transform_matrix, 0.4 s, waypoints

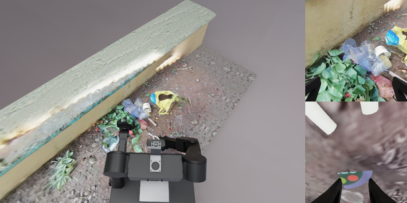R 286 -107 21, -21 -10 -97, 45 -89 0, 37. L 439 238 325, 92 1 -38, 0 -100 -4, 99. Camera -165 29 1596, 53 0 -85, 3 -100 2
right matrix: 0.865 0.454 -0.214 0.286 0.442 -0.891 -0.104 -0.107 -0.238 -0.005 -0.971 0.021; gripper: 0.037
left matrix: 0.385 -0.001 0.923 0.439 -0.035 -0.999 0.014 0.238 0.922 -0.037 -0.384 0.325; gripper: 0.099

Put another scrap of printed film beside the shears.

right matrix: 0.865 0.463 -0.192 0.301 0.451 -0.886 -0.106 -0.111 -0.219 0.005 -0.976 0.042; gripper: 0.033
